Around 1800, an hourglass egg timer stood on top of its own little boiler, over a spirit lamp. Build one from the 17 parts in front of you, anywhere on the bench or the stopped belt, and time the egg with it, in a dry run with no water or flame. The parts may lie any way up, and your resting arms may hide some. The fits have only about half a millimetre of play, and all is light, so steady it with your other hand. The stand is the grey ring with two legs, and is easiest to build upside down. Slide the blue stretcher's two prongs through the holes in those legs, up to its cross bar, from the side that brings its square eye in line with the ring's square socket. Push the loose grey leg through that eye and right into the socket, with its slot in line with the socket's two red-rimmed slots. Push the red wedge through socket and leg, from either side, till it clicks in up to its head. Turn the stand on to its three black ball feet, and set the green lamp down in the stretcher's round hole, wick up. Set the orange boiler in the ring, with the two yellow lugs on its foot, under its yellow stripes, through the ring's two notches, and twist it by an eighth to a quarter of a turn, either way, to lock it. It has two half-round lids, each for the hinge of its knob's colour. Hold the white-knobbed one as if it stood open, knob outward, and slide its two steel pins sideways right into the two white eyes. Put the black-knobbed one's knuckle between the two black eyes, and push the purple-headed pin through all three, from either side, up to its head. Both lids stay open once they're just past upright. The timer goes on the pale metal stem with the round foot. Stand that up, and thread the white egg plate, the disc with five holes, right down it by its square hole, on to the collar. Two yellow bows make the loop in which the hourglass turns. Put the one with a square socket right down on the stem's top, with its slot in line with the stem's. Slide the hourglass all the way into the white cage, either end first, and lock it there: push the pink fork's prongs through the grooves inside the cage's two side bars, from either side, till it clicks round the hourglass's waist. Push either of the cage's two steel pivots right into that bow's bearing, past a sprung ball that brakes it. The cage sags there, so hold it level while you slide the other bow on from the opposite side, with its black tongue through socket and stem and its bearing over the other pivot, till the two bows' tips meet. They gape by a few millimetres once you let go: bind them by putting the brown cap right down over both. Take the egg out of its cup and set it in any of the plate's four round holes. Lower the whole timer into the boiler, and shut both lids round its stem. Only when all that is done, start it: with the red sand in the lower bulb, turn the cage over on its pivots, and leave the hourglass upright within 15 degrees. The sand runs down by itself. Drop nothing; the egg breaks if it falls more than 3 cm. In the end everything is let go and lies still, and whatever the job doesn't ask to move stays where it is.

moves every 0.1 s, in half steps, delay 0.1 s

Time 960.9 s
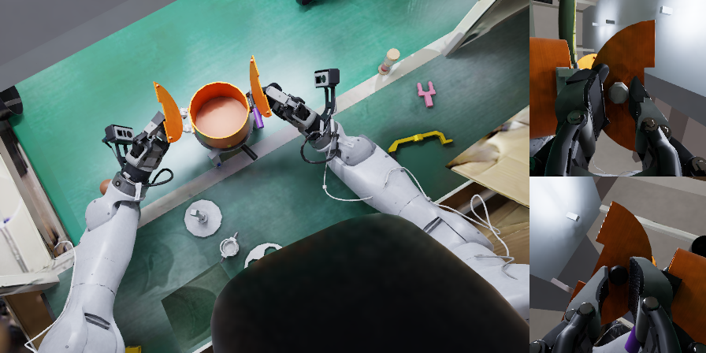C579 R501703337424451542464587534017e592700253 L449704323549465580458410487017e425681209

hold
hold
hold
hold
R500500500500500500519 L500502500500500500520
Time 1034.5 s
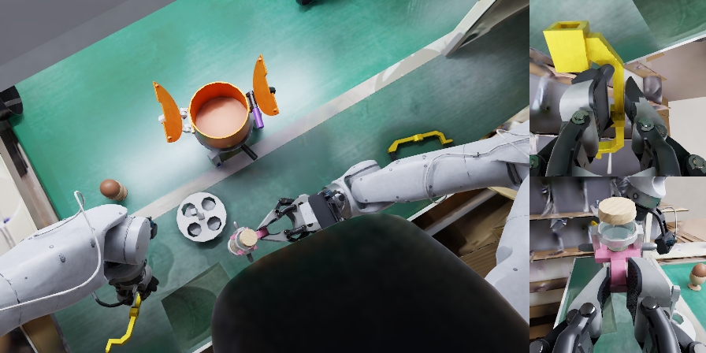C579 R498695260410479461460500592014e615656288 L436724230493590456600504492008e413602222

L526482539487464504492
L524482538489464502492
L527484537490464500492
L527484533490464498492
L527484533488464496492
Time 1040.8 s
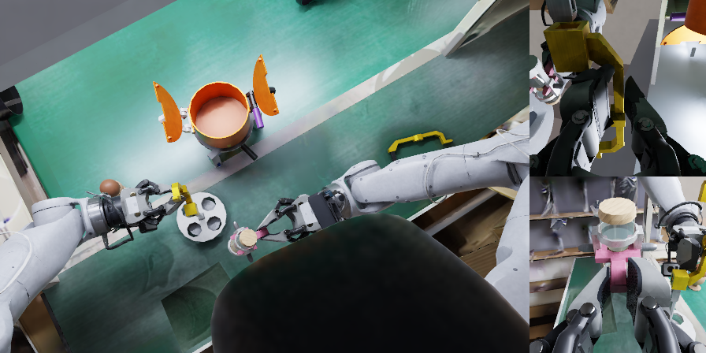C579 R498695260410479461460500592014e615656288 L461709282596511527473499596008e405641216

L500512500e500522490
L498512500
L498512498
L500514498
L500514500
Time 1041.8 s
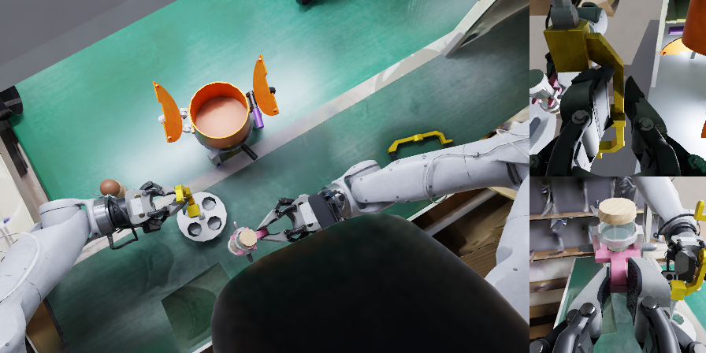C579 R498695260410479461460500592014e615656288 L461715282596511527473498596008e406648215

L500514500
L500510498
L500506498
L500500500500500500492
hold
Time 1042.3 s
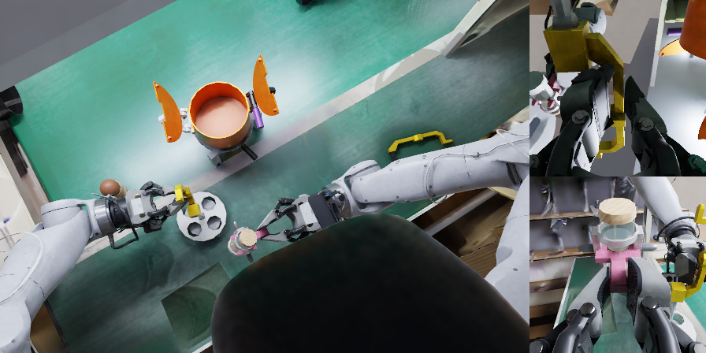C579 R498695260410479461460500592014e614656288 L461716283596510527473498596008e407649215

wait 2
R477514515504506486490
R453526531510510473490
R462512524511508483490
R460508524511508483490
R451524529510510473490
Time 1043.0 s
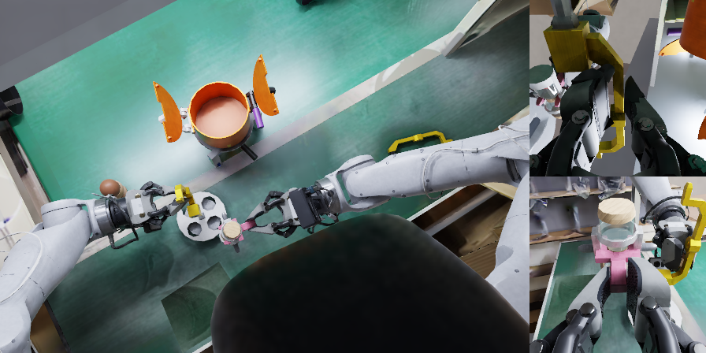C579 R491700265406495466466500594014e613654290 L461716283596510527473498596008e407649215

R460510524509506483490
R463508518508506485490
R460518522509508479490
R460510520509506483490
R472502512506504491490e485504506
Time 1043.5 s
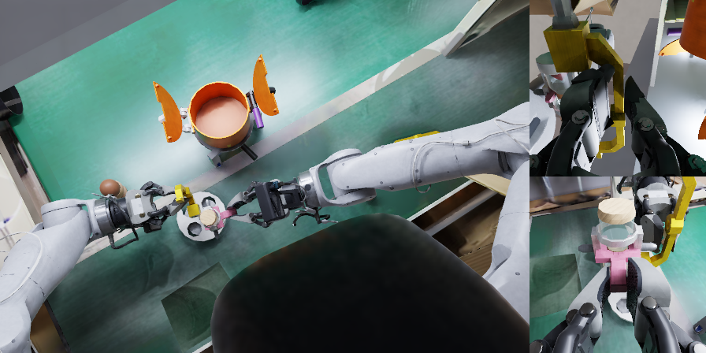C579 R481705271405516474473499596014e608653293 L461716283596510527473498596008e407649215

R475500502e486510502
R474500496
R477500494
R481500495502500498490
R482500497
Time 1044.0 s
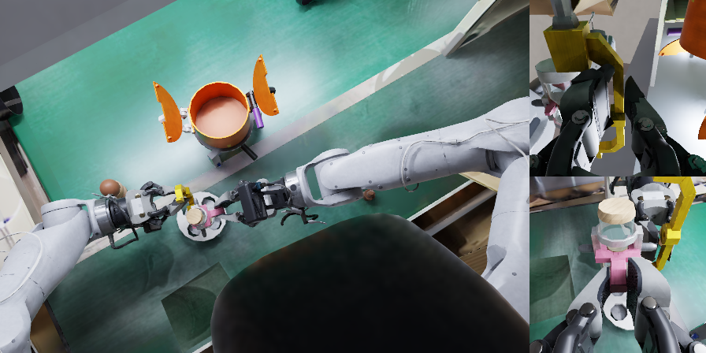C579 R475706271405519475474498597014e604654294 L461716283596510527473498596008e407649215

R483498495
R482498497
R484500498
R490500498
R496500501
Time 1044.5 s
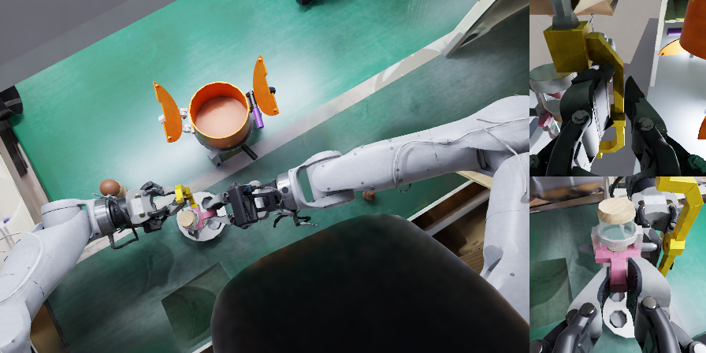C579 R472706270405520475474497597014e600655295 L461716283596510527473498596008e407649215

hold
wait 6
R498498500498500502490
R498498500495498503490
R500500502495498503490
R499500506495500503490
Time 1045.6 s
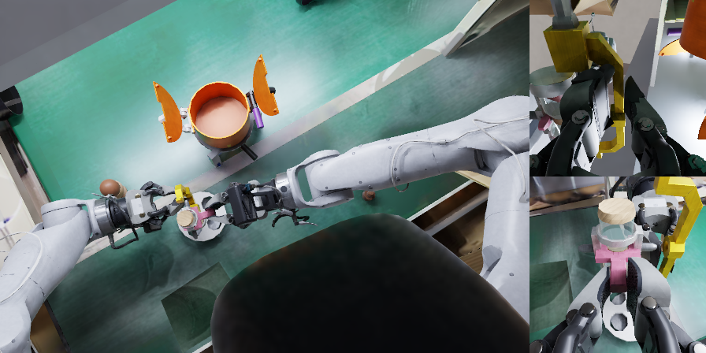C579 R471706270405518474474499596014e600655295 L461716283596510527473498596008e407649215

R496500510
R496500512
R496498510
R496498512
R496498514
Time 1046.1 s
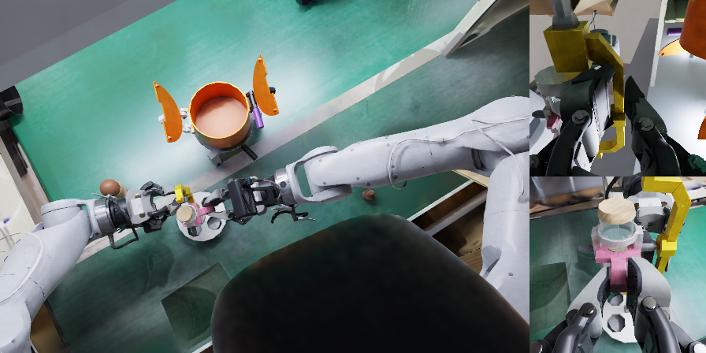C579 R471706273405517474474500596014e599656295 L461716283596510527473498596008e407649215

R496498514
R496498514
R496498515
R496500515
R495500517
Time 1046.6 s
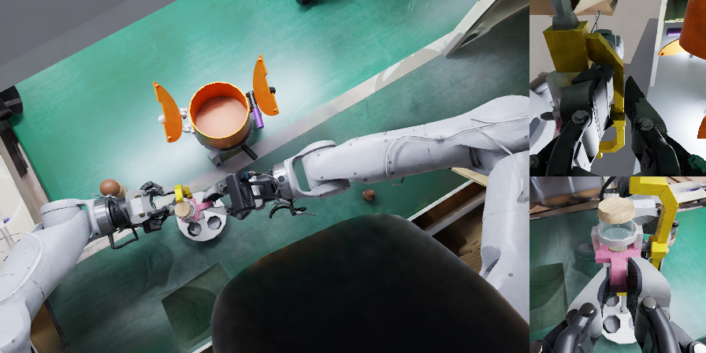C579 R470706275405517474473500596014e598655295 L461716283596510527473498596008e407649215

R495500517
R495500519
R500500500500500500490
R500500500
hold
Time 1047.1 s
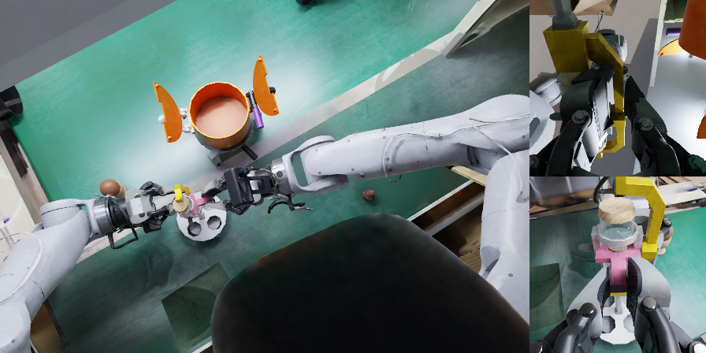C579 R469706277405517473473500596014e598655295 L460716283596510527473498596008e407649215

hold
hold
hold
R500500502500500500518
R500500502500502500518
R500500500500502500514
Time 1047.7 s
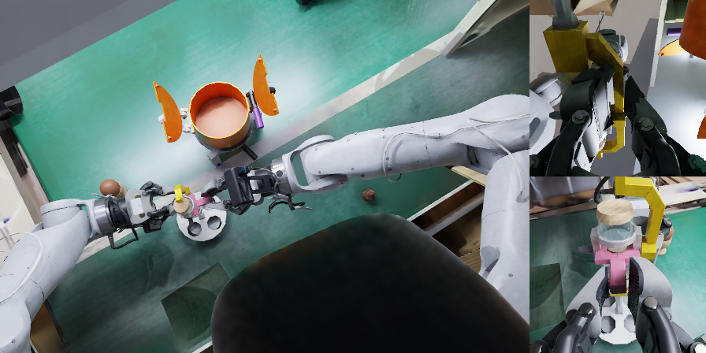C579 R469705277405516473473500596022e598655295 L461716283596510527473498596008e407649215

hold
hold
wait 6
R527496508
R554490515
R569494527501498496500
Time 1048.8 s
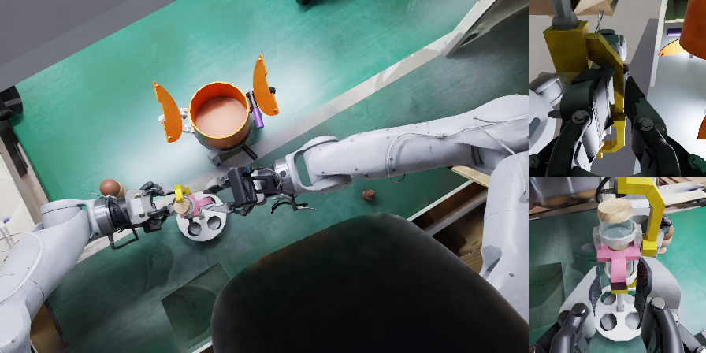C579 R472705277405516473473501596031e600654295 L461716283596510527473498596008e407649215

R570500531499496494500
R543500525
R538514528500494490500
R546524530499486484500
R553532549501488480500e517490495
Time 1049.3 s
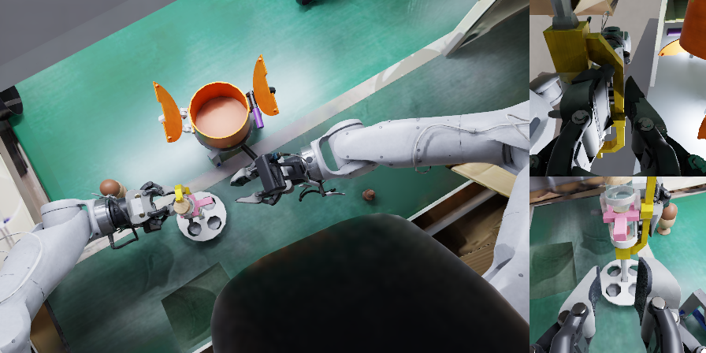C579 R486706282408522467467505594031e610649293 L461716283596510527473498596008e407649215

R553532547503488480500e515494494
R553530549503490482500
R553530547505490483500
R532518531504496490500
R534518530506498489500
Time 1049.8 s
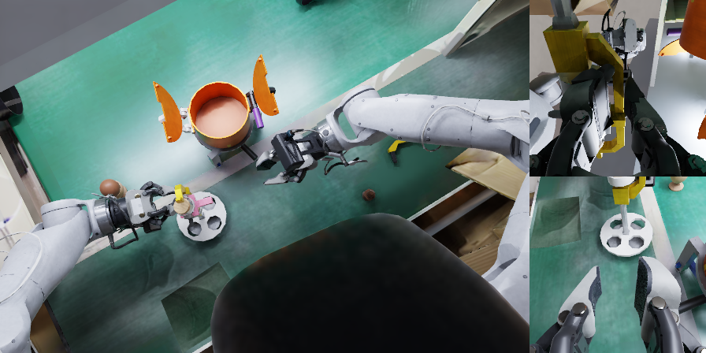C579 R499714292417537458458510590031e612647292 L461716283596510527473498596008e407649215

R548524530509494483500
R558528544513494482500
R534514528508498489500
R536516526508498489500
R550522528513496484500
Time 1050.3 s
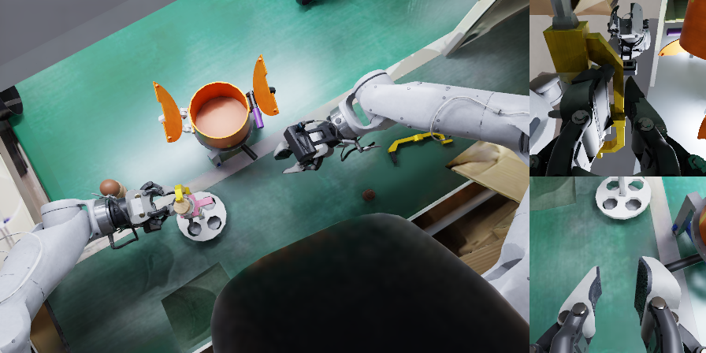C579 R510720298424550457456509589031e614644292 L461716283596510527473498596008e407649215

R563528538515498480500
R537512524508500489500
R539512522508500487500e504476501
R553520527513498482500e506470499
R562522532516498478500
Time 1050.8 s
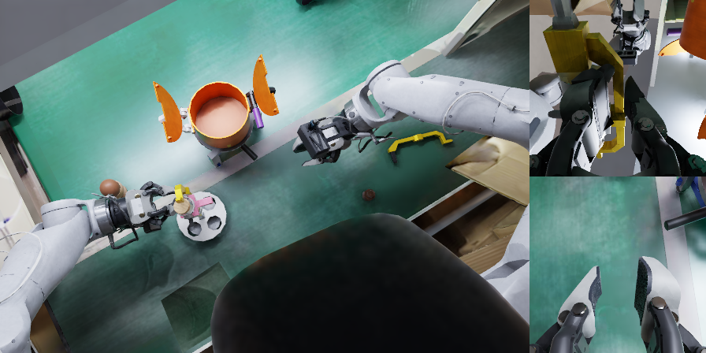C579 R522725304433564461455507589031e617640290 L461716283596510527473498596008e407649215

R562520530514498478505
R564520528512498478505
R562518528511500480500
R565518526511500480500
R567518525512500478500
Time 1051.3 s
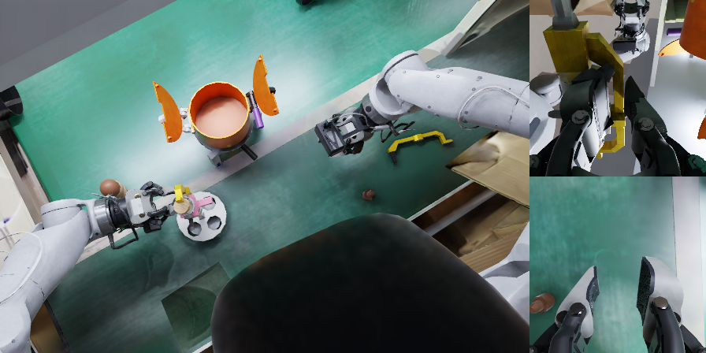C579 R538731311448580469455506589035e620636289 L461716283596510527473498596008e407649215

R567520525512500478500e507478495
R565518522512502478500e507476495
R569518523512502478500
R565514522509502479500
R540508514506502487500
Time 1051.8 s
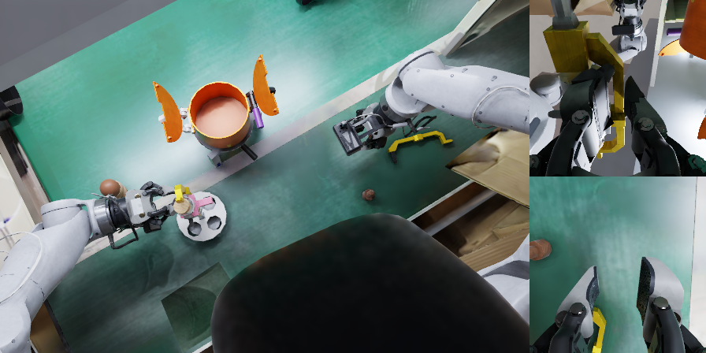C579 R556737317466591478457506590035e623632287 L461716283596510527473498596008e407649215

R541508512506504489500
R557512513509506483500
R572516515511508480500e514484488
R539506508506504491500e503482496
R543504511506504489500
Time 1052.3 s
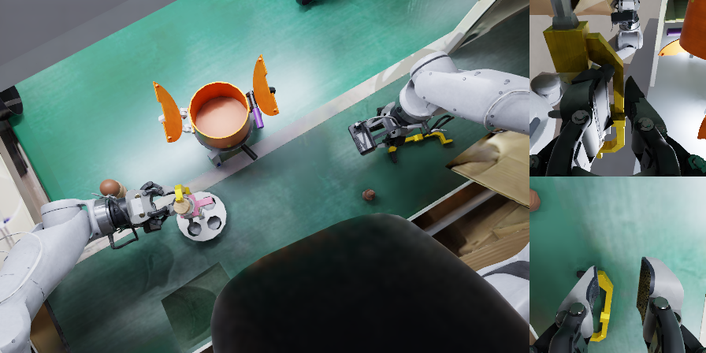C579 R569740320478596485462505592035e626631284 L461716283596510527473498596008e407649215

R558508515511508483500
R565512512511510483500
R540508506506506491500
R534504505505506493500
R536504506505508493500
